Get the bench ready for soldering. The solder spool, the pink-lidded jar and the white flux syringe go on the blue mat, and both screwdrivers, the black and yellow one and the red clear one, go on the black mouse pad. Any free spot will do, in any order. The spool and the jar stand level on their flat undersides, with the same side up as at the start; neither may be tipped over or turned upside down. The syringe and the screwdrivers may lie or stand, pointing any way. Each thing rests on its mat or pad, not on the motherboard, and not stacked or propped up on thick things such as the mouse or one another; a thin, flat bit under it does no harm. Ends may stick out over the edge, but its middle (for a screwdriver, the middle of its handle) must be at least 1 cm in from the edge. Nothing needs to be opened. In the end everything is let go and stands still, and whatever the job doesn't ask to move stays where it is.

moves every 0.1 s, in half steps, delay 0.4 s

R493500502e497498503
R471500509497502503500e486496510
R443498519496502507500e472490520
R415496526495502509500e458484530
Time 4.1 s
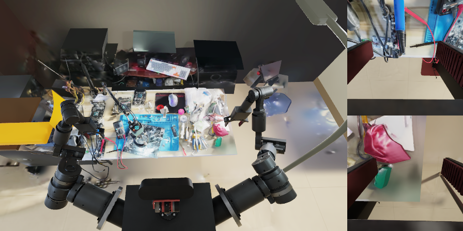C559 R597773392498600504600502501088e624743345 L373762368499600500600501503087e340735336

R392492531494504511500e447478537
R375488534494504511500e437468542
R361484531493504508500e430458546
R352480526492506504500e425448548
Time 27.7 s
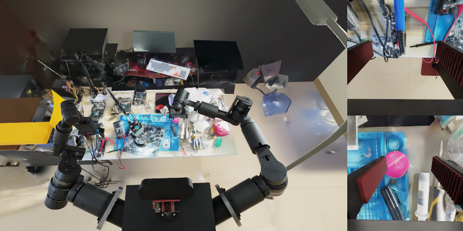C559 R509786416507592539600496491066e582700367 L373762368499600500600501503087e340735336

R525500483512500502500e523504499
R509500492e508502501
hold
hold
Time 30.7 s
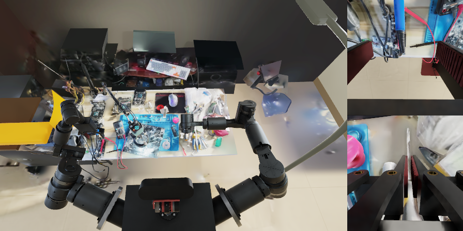C559 R522797410509582556599500485005e593708367 L373762368499600500600501503087e340735336

R497472501
R500482500
R500492500
hold
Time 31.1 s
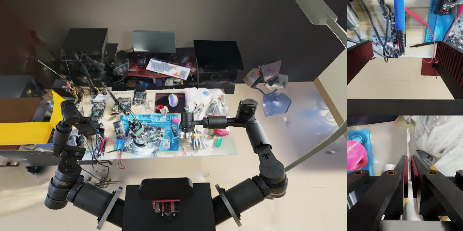C559 R522792410509582556599500484005e593706367 L373762368499600500600501503087e340735336

hold
hold
R496500505e500500500
R487496519e494500500
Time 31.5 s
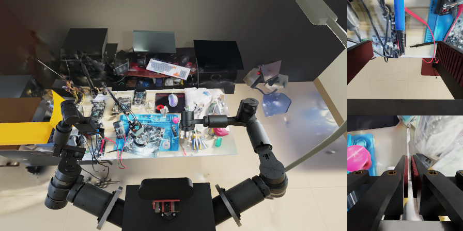C559 R522789410509582556599500485005e593704368 L373762368499600500600501503087e340735336

R475494536501500503496e487498500
R463490553503500505496e481498500
R456486567503500505496e473498499
R452484581503502505496e465498497
R453482590502502507496e459496497
R455482595502502507496e457496496
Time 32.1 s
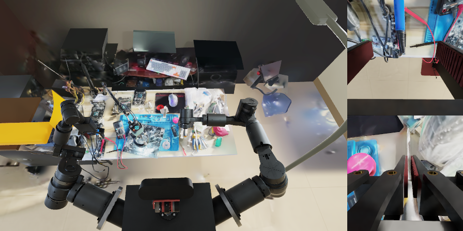C559 R518788417508582557599501485005e590704367 L373762368499600500600501503087e340735336

R465482598e452494492
R470486595e448494491
R479490592501502503496e449492489
R488496585e453492488
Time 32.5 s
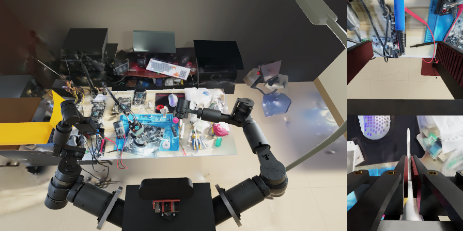C559 R509785435505581558599505485005e582703367 L373762368499600500600501503087e340735336

R500504576e453492488
R506510563500502500496e454492487
R514516551499502497496e455490485
R518522540497500495496e456490485
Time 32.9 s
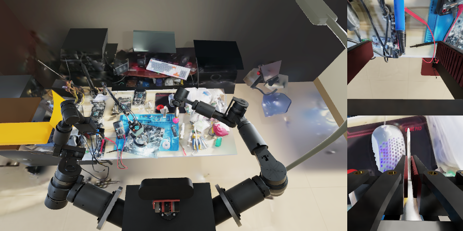C559 R505783454504581559599506485005e573702365 L373762368499600500600501503087e340735336

R519524530e463492485
R519524519497500497496e470494488
R519520513497498495496e472494488
R513518506e478496490
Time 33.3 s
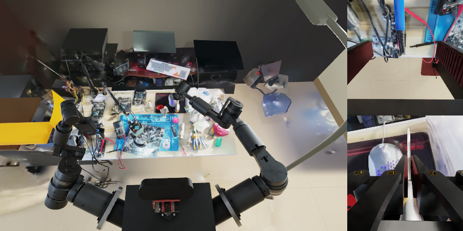C559 R508786466506581558599503485005e564700362 L373762368499600500600501503087e340735336

R507510504e485498493
R504504501e489502494
Re491504495
Re489506494
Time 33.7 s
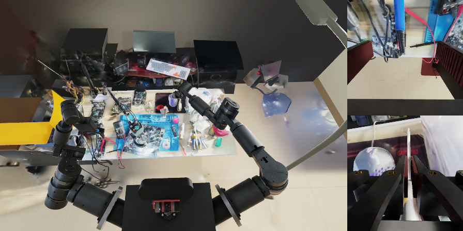C559 R511790469507582557599501485005e560699361 L373762368499600500600501503087e340735336

Re489506494
Re489506494
R500508500e476494490
R500518500e469496485
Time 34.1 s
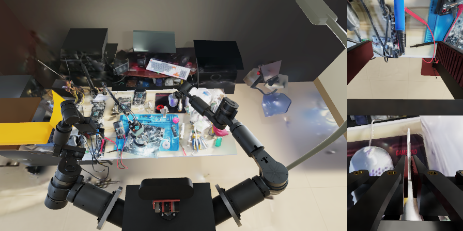C559 R511791469508582557599501486005e558698360 L373762368499600500600501503087e340735336

R499518502e470506483
R498522499e470510483
R499518497
R499512497
R500506500498500499515
R498502499498500499515
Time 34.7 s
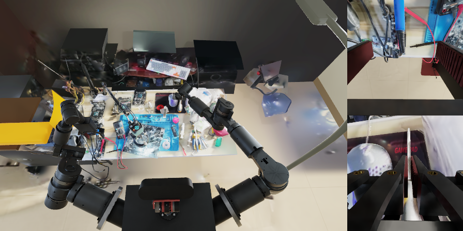C559 R512795469508582557599501486005e555697358 L373762368499600500600501503087e340735336

R498500499498502499513e499508502
Re507510504
hold
hold
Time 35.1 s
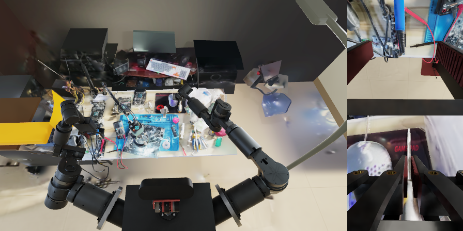C559 R512796469508582557599500486015e552697356 L373762368499600500600501503087e340735336

hold
R500488500
R500476500
R500472500e543506523
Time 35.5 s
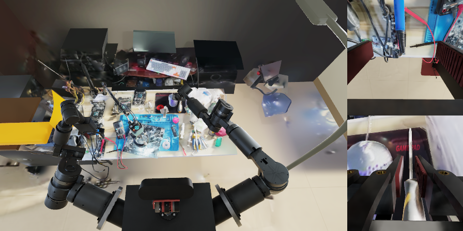C559 R511796469508582557599500486017e551697356 L373762368499600500600501503087e340735336

R499468502e552510528
R509472505
R506466508
R500464506
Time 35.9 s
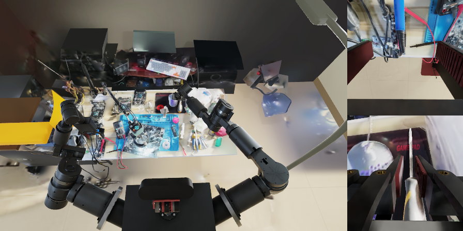C559 R509792469507582556599501485017e552696357 L373762368499600500600501503087e340735336

R501464509
R501462509502500501540
R501462509502500501540
R501474509504502501539
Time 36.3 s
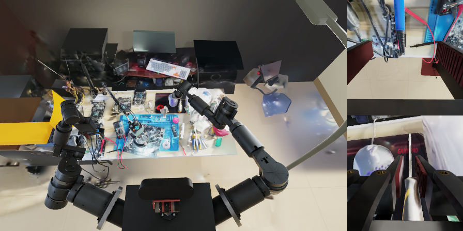C559 R511788468508583556599500486017e558696360 L373762368499600500600501503087e340735336

R501484509504502501520
R501490509502500501508
R501490509
R499490508
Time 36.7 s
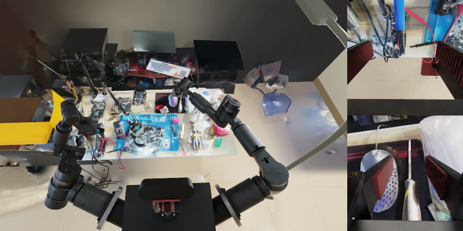C559 R510783468508582556599500486059e561695362 L373762368499600500600501503087e340735336

R499490508
R501494504
R501496503
R501498503
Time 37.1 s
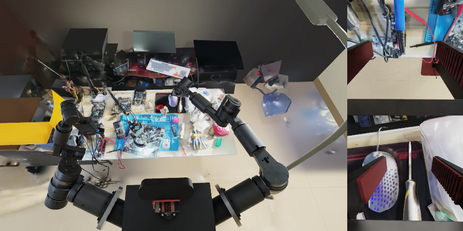C559 R511782469508582556599500486066e561695362 L373762368499600500600501503087e340735336

hold
hold
hold
R497500497e498500499
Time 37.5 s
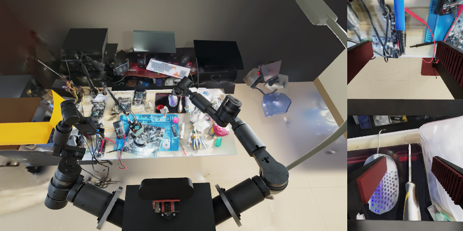C559 R511781469507582557599501486066e561695362 L373762368499600500600501503087e340735336

R489502488e498502499
R477502473498498499500e500506500
R465506459496494499500e503512499
R456508443496492499500e504516499
R450510428497492497500e504518499
R450510416495492496500e503520497
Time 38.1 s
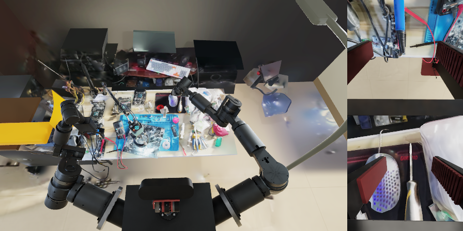C559 R509781467507582556599501486066e562696362 L373762368499600500600501503087e340735336

R452512404495490496500e505522497
R453512389496488494500e507524498
R461512379498488493500e505526497
R468512371497488495500e508526496
